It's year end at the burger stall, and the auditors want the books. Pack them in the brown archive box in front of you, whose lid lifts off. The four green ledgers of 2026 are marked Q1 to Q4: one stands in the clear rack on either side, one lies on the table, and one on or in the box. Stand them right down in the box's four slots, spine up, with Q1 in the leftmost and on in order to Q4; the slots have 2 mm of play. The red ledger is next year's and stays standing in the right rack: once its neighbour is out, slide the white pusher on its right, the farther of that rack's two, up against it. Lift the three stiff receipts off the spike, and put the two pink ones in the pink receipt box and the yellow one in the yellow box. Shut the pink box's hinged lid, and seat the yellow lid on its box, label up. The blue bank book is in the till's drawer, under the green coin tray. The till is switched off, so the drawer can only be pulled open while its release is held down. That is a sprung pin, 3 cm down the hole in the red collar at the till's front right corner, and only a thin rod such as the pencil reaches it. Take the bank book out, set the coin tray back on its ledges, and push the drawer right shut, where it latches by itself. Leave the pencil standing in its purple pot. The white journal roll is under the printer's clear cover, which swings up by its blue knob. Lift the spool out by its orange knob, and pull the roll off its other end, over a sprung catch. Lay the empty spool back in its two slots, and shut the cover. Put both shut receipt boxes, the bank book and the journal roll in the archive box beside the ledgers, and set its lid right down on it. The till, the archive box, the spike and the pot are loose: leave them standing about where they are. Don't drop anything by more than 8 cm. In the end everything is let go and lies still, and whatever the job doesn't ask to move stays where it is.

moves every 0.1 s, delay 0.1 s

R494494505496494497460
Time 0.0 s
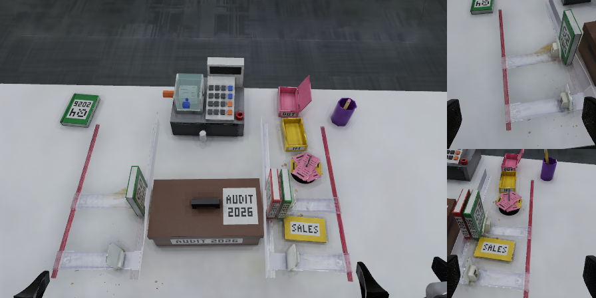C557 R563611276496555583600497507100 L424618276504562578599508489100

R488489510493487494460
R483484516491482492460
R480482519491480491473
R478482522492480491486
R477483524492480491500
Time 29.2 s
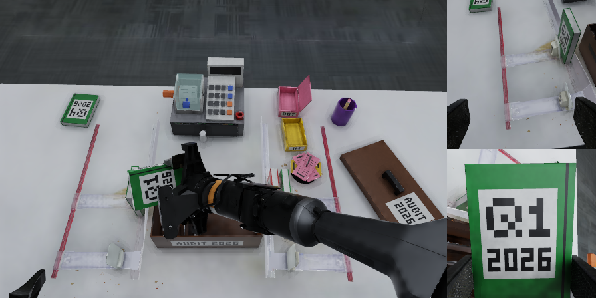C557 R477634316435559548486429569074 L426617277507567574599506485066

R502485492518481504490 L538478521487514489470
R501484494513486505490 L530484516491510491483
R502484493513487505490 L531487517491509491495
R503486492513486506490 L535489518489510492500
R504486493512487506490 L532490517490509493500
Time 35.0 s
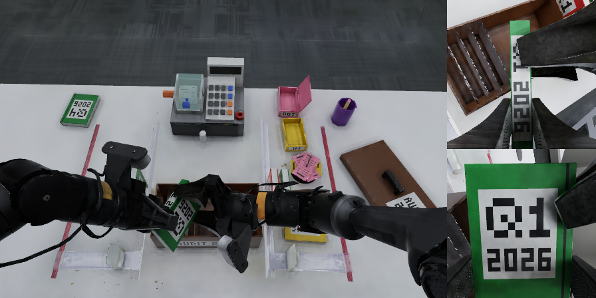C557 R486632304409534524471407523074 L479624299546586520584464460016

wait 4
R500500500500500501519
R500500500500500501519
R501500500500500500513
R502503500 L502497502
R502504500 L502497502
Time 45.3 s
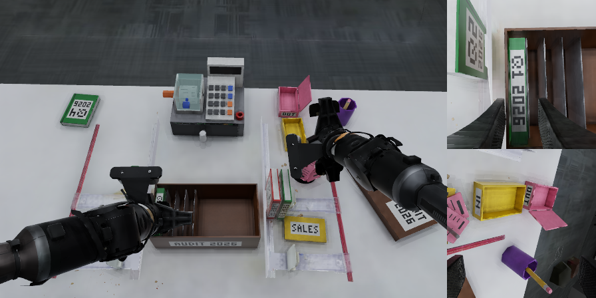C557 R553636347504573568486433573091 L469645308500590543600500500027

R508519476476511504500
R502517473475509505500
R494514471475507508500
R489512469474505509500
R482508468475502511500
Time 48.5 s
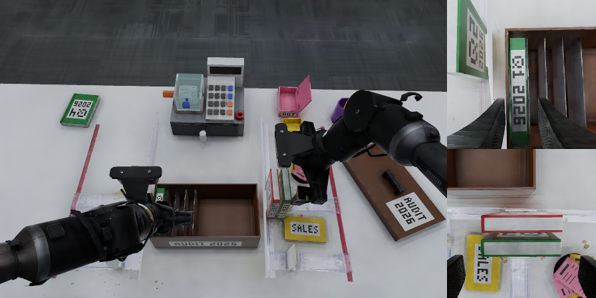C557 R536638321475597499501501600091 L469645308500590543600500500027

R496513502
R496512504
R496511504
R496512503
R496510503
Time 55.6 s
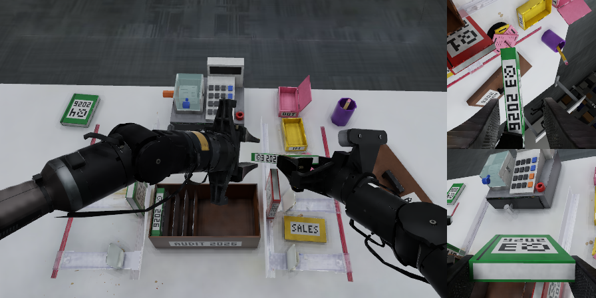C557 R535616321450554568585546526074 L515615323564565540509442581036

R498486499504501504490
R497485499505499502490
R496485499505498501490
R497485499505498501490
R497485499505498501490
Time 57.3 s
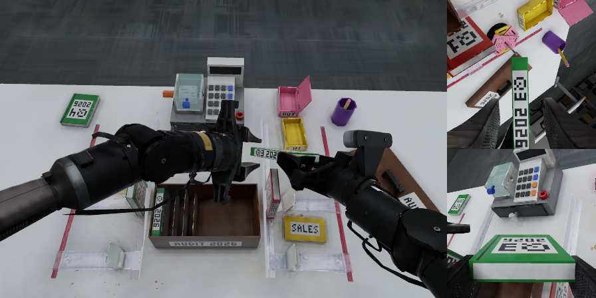C557 R535613321450549571584548526074 L517617325564566540508442581036

L508506504
L508504504
L508504504
L506504503
L506504502
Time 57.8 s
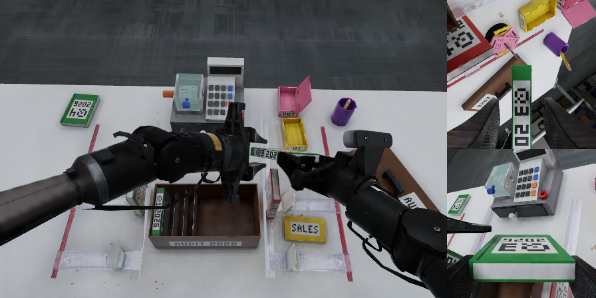C557 R535613321450549571584548526074 L520621327564566540507443582036

L506503502
L506503502
L505502502
L503501501
L502500500
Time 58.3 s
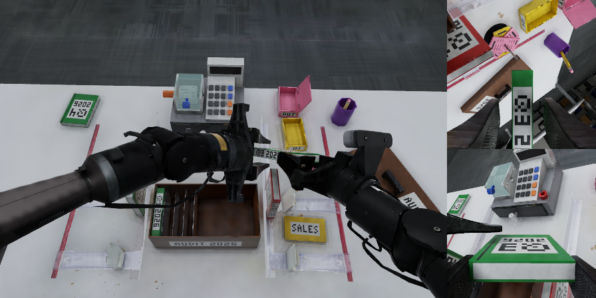C557 R535613321450549571584548526074 L521622328564566540507443582036

L502499499
hold
L501499499501501500473
L501499500501501500473
L500499500501501500485
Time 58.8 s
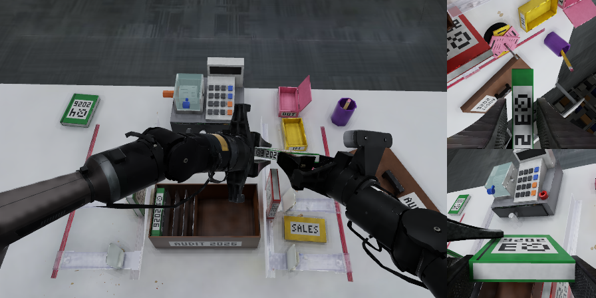C557 R535613321450549571584548526074 L522622328564565540507443582016

L500500500500500500493
L500500500500500500493
L500500500500500500494
hold
hold
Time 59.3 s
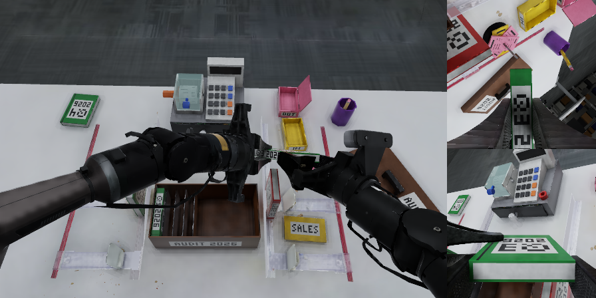C557 R535613321450549571584548526074 L522622328565565540508442581016

hold
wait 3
R500500500499500500519
R500500500499500500519
R500501500500500500513
R500504499 L500498500
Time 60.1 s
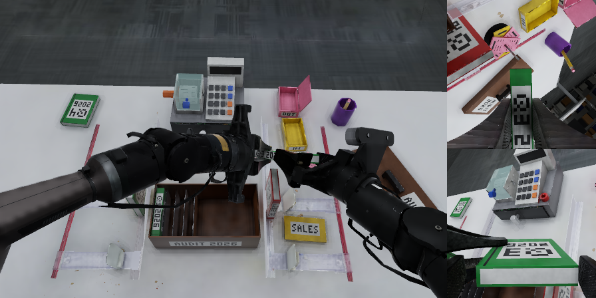C557 R535612321450548572583549525091 L522623328564566540508443582016

R500504499 L500497500
R500505499 L500497500
R500505498 L500497500
R508497488 L500497500
R516489478 L500498500
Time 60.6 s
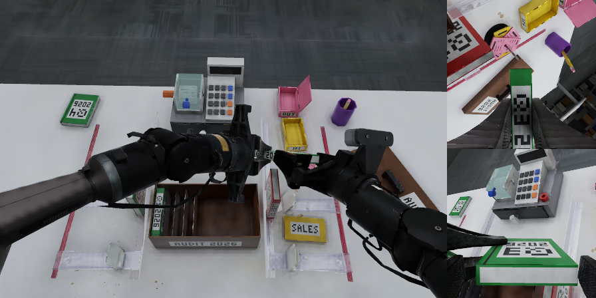C557 R535612321450548572584549526091 L522623328564566540508443582016

R514489480 L500498500
R515489476498499498500 L491499498502505504490
R518486474 L483501496503511508490
R514487479 L484502496503510508490
R519499495498501495500 L480504497503511510490
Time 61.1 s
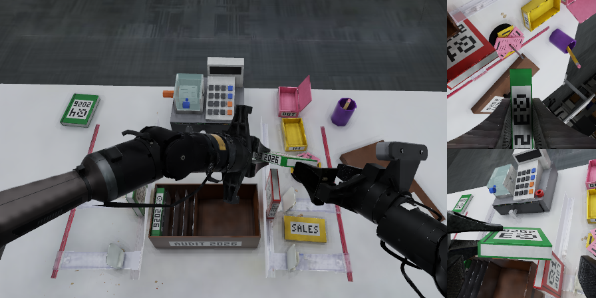C557 R542607311450549572584549525091 L520623326564567537517441579016

R526509510498504490500 L478505497503512511490
R525509513499505490500 L481504497503510510490
R521516518499504488460 L482504497503510509490
R520523524499504486460 L482504497503510509490
R522528530499505484460 L479504498503511510490
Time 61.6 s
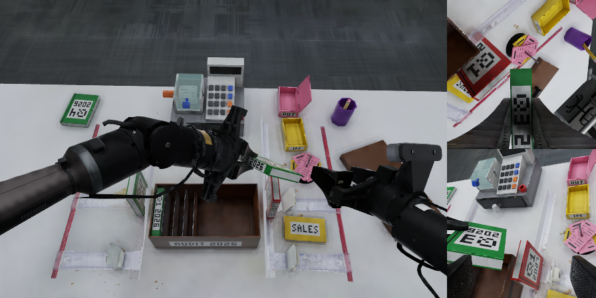C557 R548610313457555571589540523069 L514623325561574530535441573016

R521533529498504481460 L477505498503512511490
R520536527497504480460 L476505497504513512490
R517530521498503483470 L479503498504512511490
R518532518497502481487 L477503498504513512490
R519536517496501478500 L475503497505514513490
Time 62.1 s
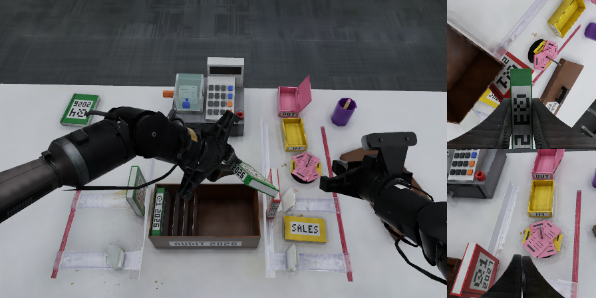C557 R555625323475568569597517519000 L506625323554581522556445562016

R515526513498501483500 L480502498504511510490
R518525512498501481500 L479502498504512510490
R521526513498501479500 L476503498504513512490
R524528517499500476500 L472503497505516514490
R525526520501498474500 L470504497506517516490
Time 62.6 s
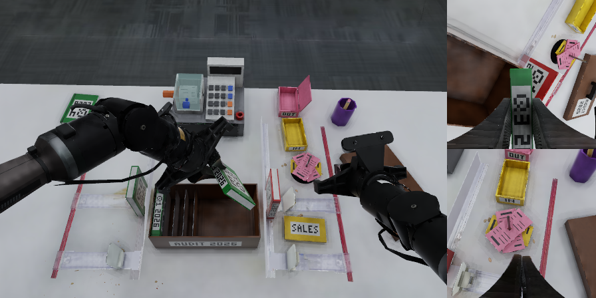C557 R560635328491575566598496519000 L498626322546587518573451548016

R519518520503496478500 L470504496506517516490
R511510519505494486500 L478503498504512511490
R504507522507491489500 L477503498503512511490
R494508522507487493500 L475504498503513512490
R487509522508484496500 L471505496504516515490
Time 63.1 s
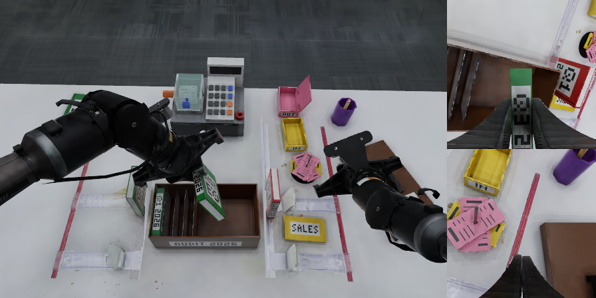C557 R565644334504575567592471527000 L490627320535592516588461529016

R478511516505483502500 L469505496505517516490
R472513510502481506500 L467506495505517517490
R470518500496481510500 L470514495504514515490
R469521493492481511500 L474522496503512513490
R473521486489483511500 L482519497501507509490
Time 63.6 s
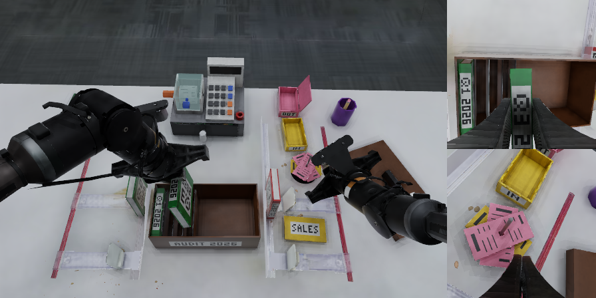C557 R556652335484575564583475551000 L479629319520597516598479504016

R477519483488486510500 L490511500500503505490
R482516484489490509500 L495504501
R488510491493494506500 L496503501
R491507492494495505500 L496503501
R493506492494496504500 L496503501
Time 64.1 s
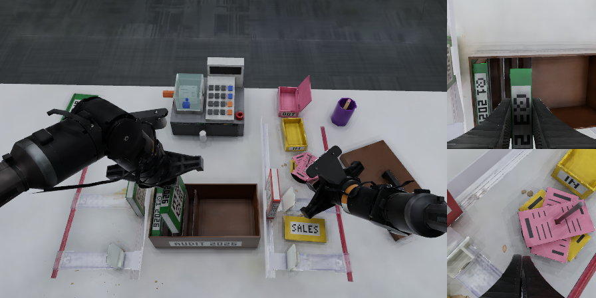C557 R551658329471581550577489563000 L478631318518597516598482501016

R493507492494496505500 L497503501
R493507492494496504500 L497503501
R494505494495496504500 L497503500
R494504494495497504500 L498502500
R494505494495497504500 L499502500
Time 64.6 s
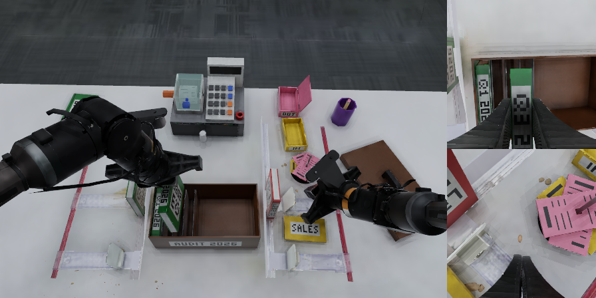C557 R550661326467584543574495567000 L477631319517597516598483501016

R494505494496497504500
R495503496497498503500
R495501498498499503500
R495501499499499503500
R496500500499499503500
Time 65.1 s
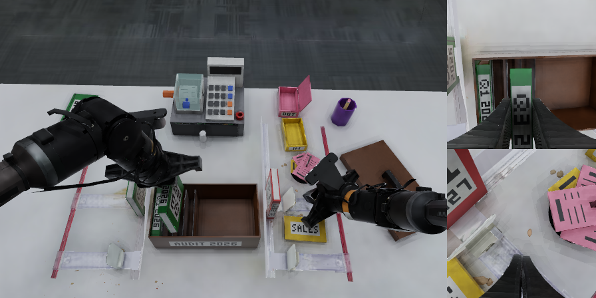C557 R549662324465585539573499568000 L477632319517597516599483501016

R496500500499499503500
R496500500
R496500501
R498500501
hold
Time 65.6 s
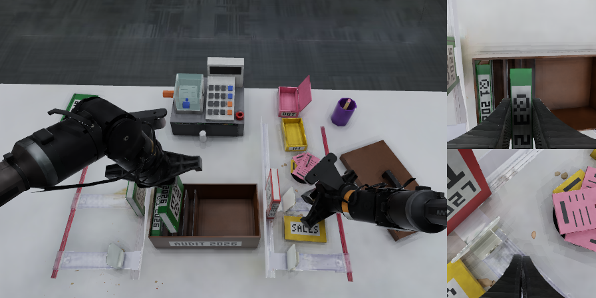C557 R548662324463585538572501569000 L477632319517597516599483501016

hold
hold
R496505500 L500501501
R491509500 L499502501
R487509500 L499502501
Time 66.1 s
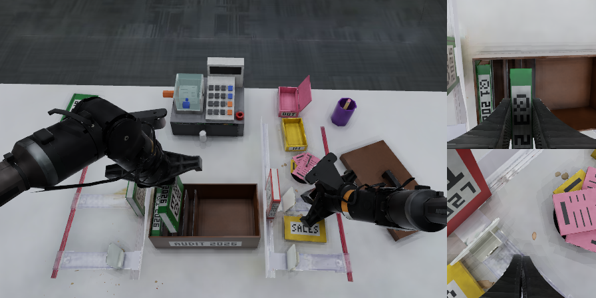C557 R548663324462585538572502569000 L477632319517597516599483501016

R485507499
R486505498
R487505497
R486504496 L501504500
R483504495 L501508501
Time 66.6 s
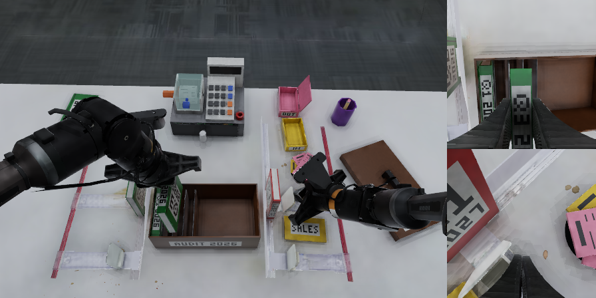C557 R542664326463584539574502567000 L476632319516597515599483501016

R481503494 L501513501
R481503494 L501517501
R486503494 L501512506
R491503494499497499500 L501505511
R494503495499497499500 L502500510
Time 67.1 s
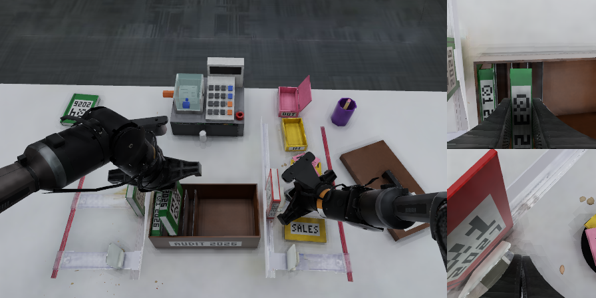C557 R538664326463584539575502566000 L476638320515598515599485501016

R495503495499497499500 L503497507
R503495494499497499500 L504498500505500498490
R512487494499497499500 L504500497509499498490
R522480499501499497500 L504502495513498498490
R529476505504501495500 L504501494514497498490
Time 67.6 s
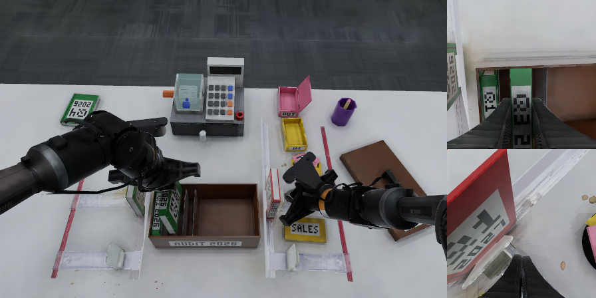C557 R539662324463585537573502569000 L475640320515597519599484500016

R534478517509505490500 L504503494510498498490
R537481525512507486500 L504506495506499498490
R530487522510507488500 L504505497503499498490
R534488522509509486540 L499504497
R538486522509510484540 L494504496
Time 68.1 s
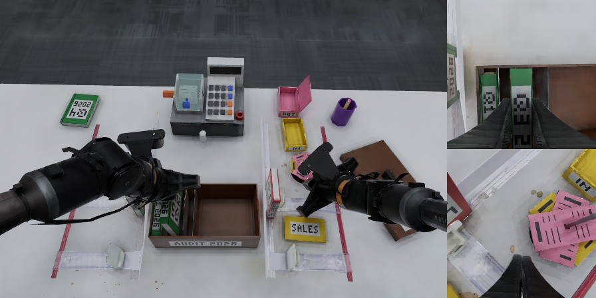C557 R550657330476585547574485565010 L475641319516594530599483500016

R532487518508509486540 L494504496
R536486518507510484540 L496504496
R540485518506511482540 L497503496
R533486515504509485530 L497503496
R537486514502510484514 L497503496
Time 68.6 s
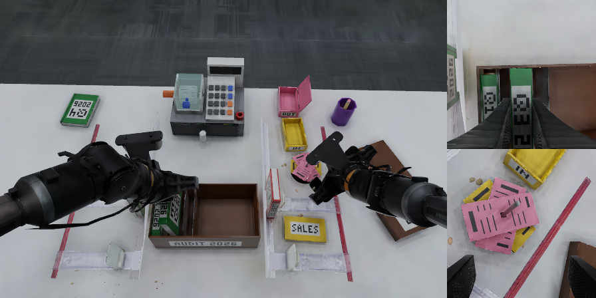C557 R563654337500584554575464555084 L475641318517593531598482499016

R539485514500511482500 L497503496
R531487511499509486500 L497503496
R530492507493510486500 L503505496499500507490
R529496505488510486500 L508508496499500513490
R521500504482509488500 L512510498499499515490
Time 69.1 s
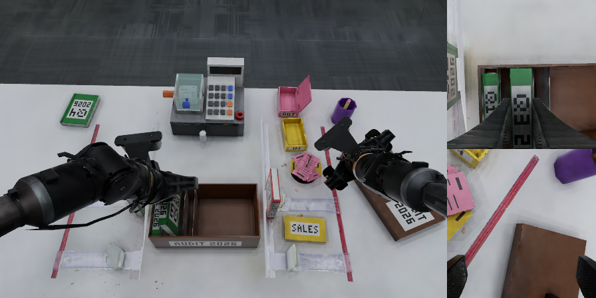C557 R573650343520583552573452549088 L475641318515594532599484500016

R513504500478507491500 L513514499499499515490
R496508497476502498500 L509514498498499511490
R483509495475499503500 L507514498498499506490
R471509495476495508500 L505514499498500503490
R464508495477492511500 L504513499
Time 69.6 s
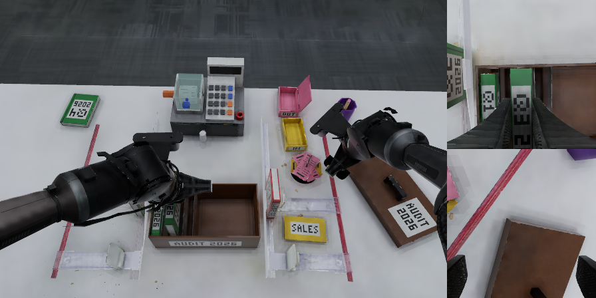C557 R574651345528592527571461559088 L477641318501595532600499500016

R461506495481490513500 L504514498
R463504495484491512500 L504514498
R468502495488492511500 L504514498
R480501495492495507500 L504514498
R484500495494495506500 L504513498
